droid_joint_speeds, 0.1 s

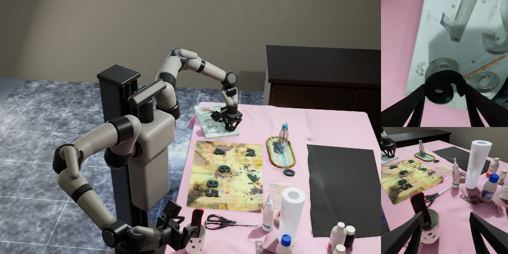R joints -70 92 -75 -96 77 -23 -80, 421 -270 234, 18 95 -27, 98 -19 1, 57. L joints -95 113 -112 -83 -40 -53 -33, 95 542 26, -1 0 -100, -91 41 1, 49. Torso joints 440. Base. Camera 1001 -1077 1285, -48 67 -56, 82 58 0

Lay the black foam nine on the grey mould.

[0.00, 0.00, 0.00, 0.00, 0.00, 0.00, 0.00, 0.36, 0.00, 0.00, 0.00, 0.02, 0.00, 0.00, 0.02, 0.51, 0.000, 0.000, 0.000, 0.00]
